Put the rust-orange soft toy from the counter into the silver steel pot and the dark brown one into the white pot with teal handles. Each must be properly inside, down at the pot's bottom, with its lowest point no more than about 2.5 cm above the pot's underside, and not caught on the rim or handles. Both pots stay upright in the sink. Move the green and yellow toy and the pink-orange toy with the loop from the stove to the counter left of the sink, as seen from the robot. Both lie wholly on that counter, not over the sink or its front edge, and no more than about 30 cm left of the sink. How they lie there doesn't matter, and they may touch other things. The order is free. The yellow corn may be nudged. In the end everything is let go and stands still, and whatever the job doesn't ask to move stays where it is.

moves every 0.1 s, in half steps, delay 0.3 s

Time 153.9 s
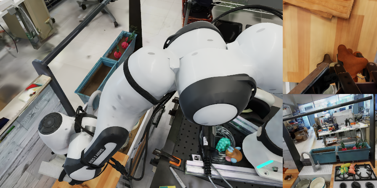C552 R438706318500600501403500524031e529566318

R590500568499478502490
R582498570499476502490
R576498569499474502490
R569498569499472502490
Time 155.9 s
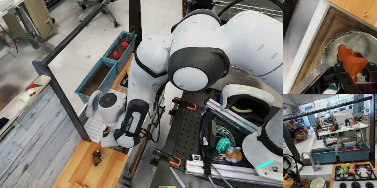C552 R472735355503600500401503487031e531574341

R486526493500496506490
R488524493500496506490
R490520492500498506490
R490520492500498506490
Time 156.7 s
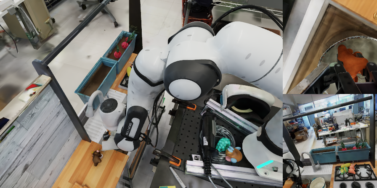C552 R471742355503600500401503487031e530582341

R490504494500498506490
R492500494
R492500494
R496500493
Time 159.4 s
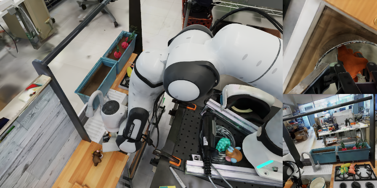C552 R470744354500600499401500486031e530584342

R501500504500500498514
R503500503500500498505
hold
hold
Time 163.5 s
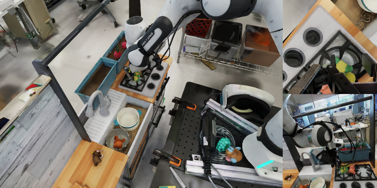C552 R494700432502600500408502460051e559557376

R480510528497494505500
R482510527497494505500
R482510527497496505500
R484512525497496505500
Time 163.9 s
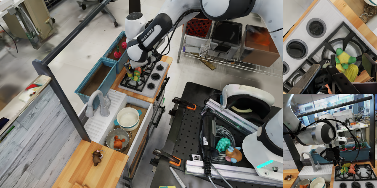C552 R494699438503600501409503459051e560558377

R483512523497496505500
R483512523498496507500
R483512521498496507500
R481514515498496507500
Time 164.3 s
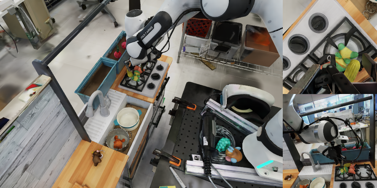C552 R494698441503600500409503458051e560559378

R482516511497496505500
R481516507497496505500
R483516504497496505500
R483516504499496504500
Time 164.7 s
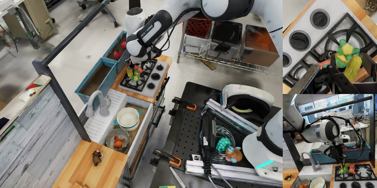C552 R494697443502600501409502458051e561560379

R483516504499498504500
R485516506
R489512505
R493506504
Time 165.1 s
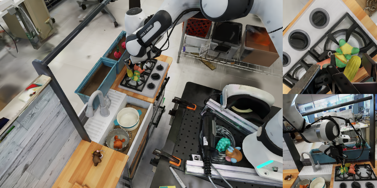C552 R493698443502600500410502457051e561560379

R497502503
hold
R500496498
R500496498
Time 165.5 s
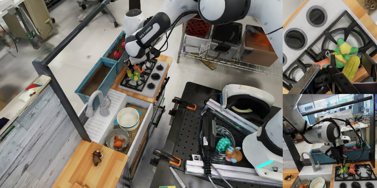C552 R492700444501600500410501457051e560563380

hold
hold
hold
hold
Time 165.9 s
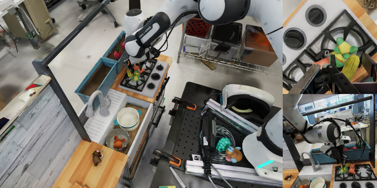C552 R491700444500600500410500457051e560563380

hold
hold
hold
R503498497
R503498497
R503498497
R503498497
R503498497
R503498497
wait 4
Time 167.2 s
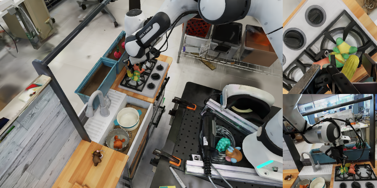C552 R492699443500600500410500457051e560563380

hold
hold
R499510502500500500532
R499520504500500500532
R497540505500500500529
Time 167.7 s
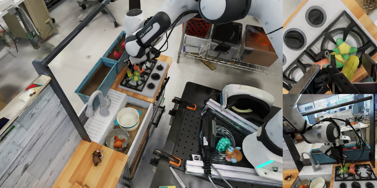C552 R492699443501600500410500457051e560562380

R495558505500500500520
R493556506500500502512
R490560509
R486556512
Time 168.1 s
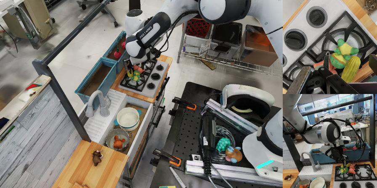C552 R493701443501600500410501457080e560563380

R485554512
R483544513
R483540513
R483536513
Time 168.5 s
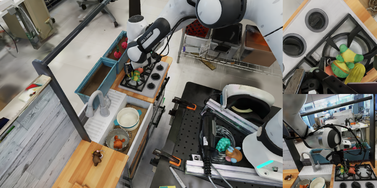C552 R494707442501600499410500457083e560567381

R485536512
R485536512
R486538512
R486538512
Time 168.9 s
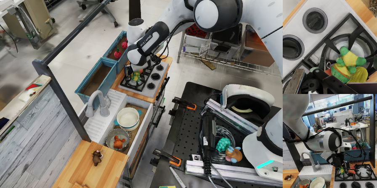C552 R493711442500600499410500457083e559570381

R486532512
R485526512
R485522512
R486518512
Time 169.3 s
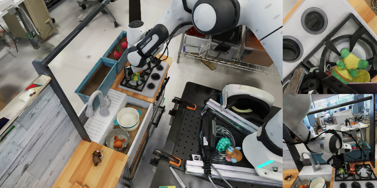C552 R493713443500600499409500458083e559572382

R488518509
R488518509
R489516507
R491512506
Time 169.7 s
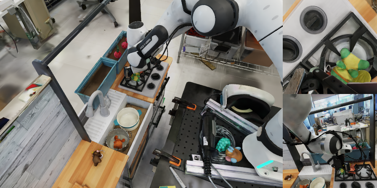C552 R493714443500600500409500457083e559573382

R495506505
hold
hold
R504496499
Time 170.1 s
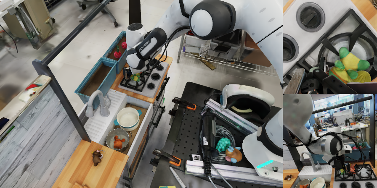C552 R492716444500600500410500457083e558576382

R503496497
R505496495
R505496495
R505496495
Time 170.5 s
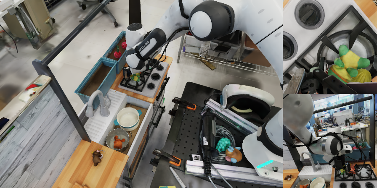C552 R491717444500600500410500457083e558577382

R503496495
R503496497
R501496498
R501496498
R501496498
R501496498
R501496498
R501496498
R501498498
R501498496
R501500496
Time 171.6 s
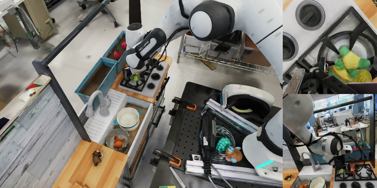C552 R491716444500600500410500457083e558577382

R501500498500500500460
R500498498500500500460
R500498500500500500460
R500500500500500500460
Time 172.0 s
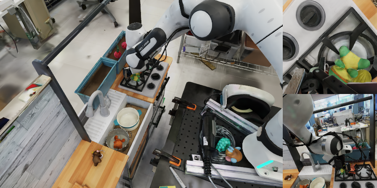C552 R492716444500600500410500457081e558576382

R500500500500500500460
R500500500500500500460
R500500500500500500460
R500502500500500500460
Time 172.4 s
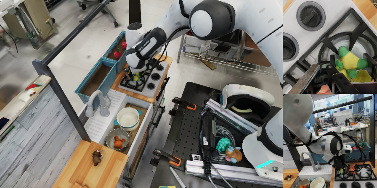C552 R492716444500600500410500457043e558576382

R500502500500500500460
R500480500500500500460
R500460500
R500440500
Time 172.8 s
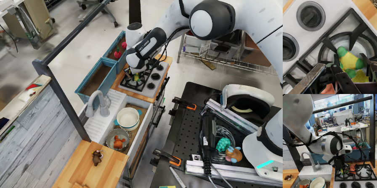C552 R492716444500600500410500457040e558575382

R502424500
R503428497
R505436495
R504460493
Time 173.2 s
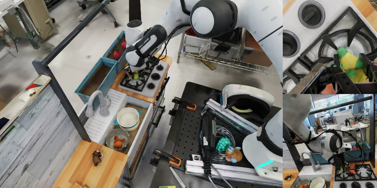C552 R491711445500600500410500457040e558573381

R504480493
R504494493
R503502495
hold
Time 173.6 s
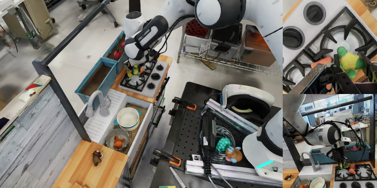C552 R491702445500600501410501457040e559566380

hold
R499498502
R499498502
R499498504
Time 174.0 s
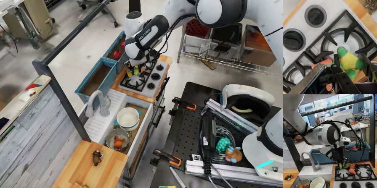C552 R492702444501600500410501457040e559565380

hold
hold
hold
hold
hold
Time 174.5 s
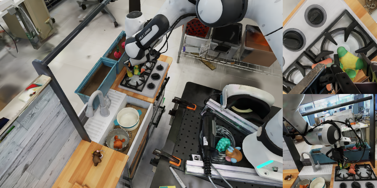C552 R492702444500600500410500457040e560564380

R495502481
R494502462
R491502434
R491502416
R490500404
R493498399
R495496400
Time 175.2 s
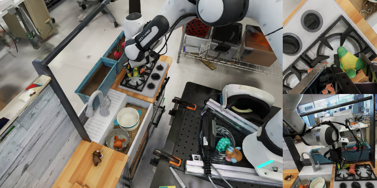C552 R491703439500600499410499455040e559563379

R498494403504504499490
R501494407504504499490
R501494409506504499490
R500496411506506499490
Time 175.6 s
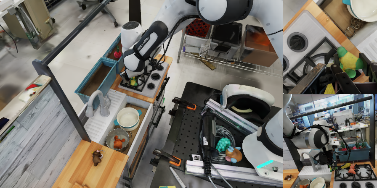C552 R487704421500600497411499455040e556558374

R496496412506506499490
R492496411506504499490
R490496414506504499490
R486496415506504500490
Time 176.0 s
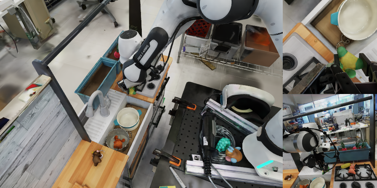C552 R486704408500600497411499455040e554554369

R484496415506506500490
R483496416506506500490
R479496417506506500490
R477496417504506501490
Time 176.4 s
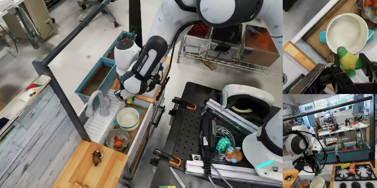C552 R483704394500600497411499454040e550551363

R475496418504506501490
R473498420504506501490
R471498421506504500490
R471498421506504500490
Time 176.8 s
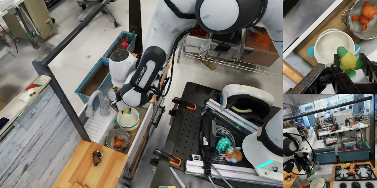C552 R479704378501600498411499455040e546549355

R471498419504504501490
R471498419504506501490
R469500421505506503490
R469500421505506503490
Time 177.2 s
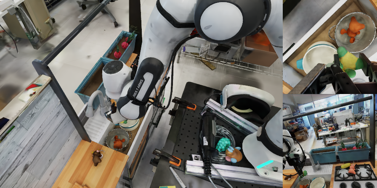C552 R475705364501600498411500454040e543549348

R469500419505506503490
R469502419504506501490
R467502420504506501490
R465504420504504501490
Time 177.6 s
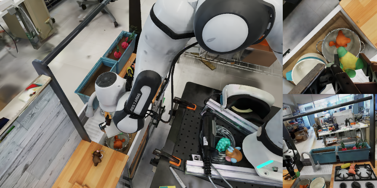C552 R472705352501600498411500454040e540549342

R461504421504504501490
R459506422504506501490
R459510420504506501490
R459514420504506499490
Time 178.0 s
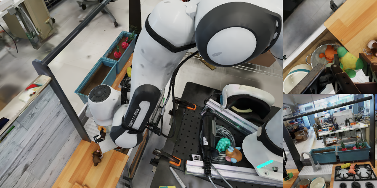C552 R468704336501600498411500454040e538549333

R459518420504504499490
R459522420506504499490
R457526420506506499490
R457538420506506499490
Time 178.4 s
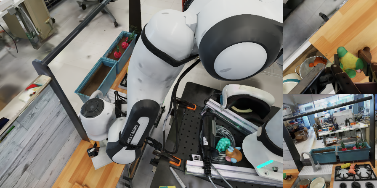C552 R463703322500600498411499455040e536549326

R458546426504506499490
R465544451504504499490
R471554468504504499490
R475558482504506499490
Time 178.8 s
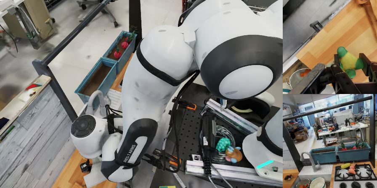C552 R460705311500600498411499455040e535552320

R476560486504506499490
R479550489504506499490
R480548493504504499490
R481544497504504499490
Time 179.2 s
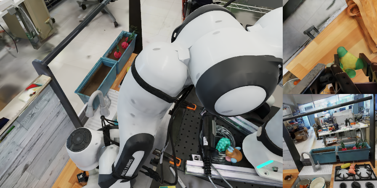C552 R458710304500600498411499455040e533557316

R484540500504504501490
R486540502504504501490
R486536502504504501490
R484536500504504501490
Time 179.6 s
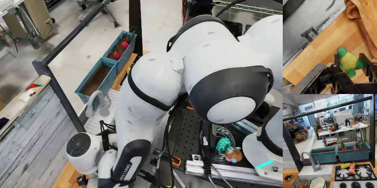C552 R457714303500600498411499455040e531561315

R484536500504504501490
R484534500504504501490
R485528500504504501490
R485524500504504501490
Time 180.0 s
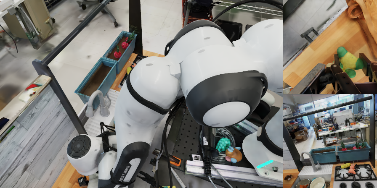C552 R457717303501600498411500455040e530564315

R485520500504504501490
R487518499504504501490
R488516501504504501490
R489516499
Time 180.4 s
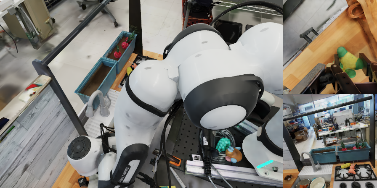C552 R457719303501600498411500455040e530566315

R494512500
R496506501
hold
hold
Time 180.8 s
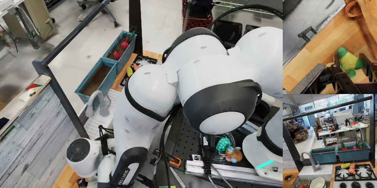C552 R455721303500600500410500456040e529567314

R502496501
R504496499
R504498499
R504498499
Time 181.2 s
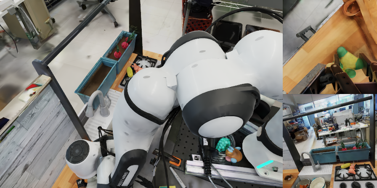C552 R455722303500600500410500457040e529569313

R504498499
R504496499
R504496499
R504496499
R504496499
R504496499
R504496499
R504496499
R504496499
R504496499
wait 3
R498500500500500500530
R498500500500500500530
R498500500500500500530
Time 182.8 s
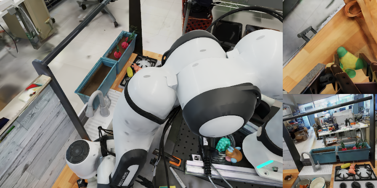C552 R455721303501600500410501457040e529568313

R498500500500500500522
R498500500500500500513
R498502500500500500505
hold
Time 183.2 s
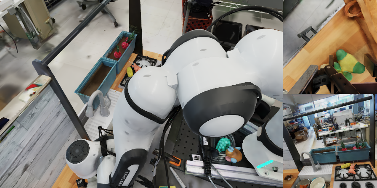C552 R455721303501600500410501457065e529568313

hold
R500484500
R498468500
R497448513
R498434525500502500500
R497434544500506500500
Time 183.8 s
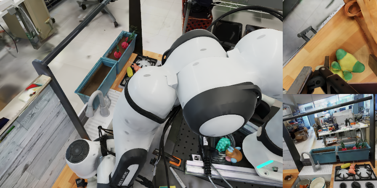C552 R455720303501600500410501457070e529567313

R496440559500510500500
R493452570500514500500
R494464572500516498500
R497478554500512498500
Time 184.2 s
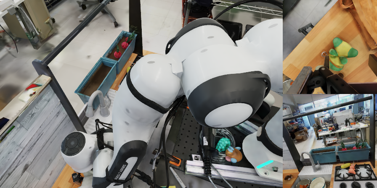C552 R453711308500600500408500460070e531561316

R496486549500508500500
R495490538500506500500
R495492536500506500500
R495494528
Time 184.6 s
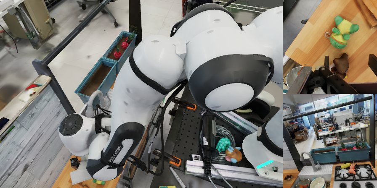C552 R451706318500600500405500468070e532558320

R492494527
R491494523502502500500
R491494523
R489494523
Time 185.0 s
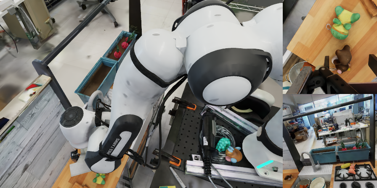C552 R451705322500600499404500471070e532557322

R490496519
R488496519502500501500
R489496521
R490498519
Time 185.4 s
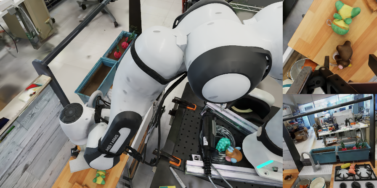C552 R451705324501600499404501473070e533557323

R491498515
R490500511
R492500508
R491500506
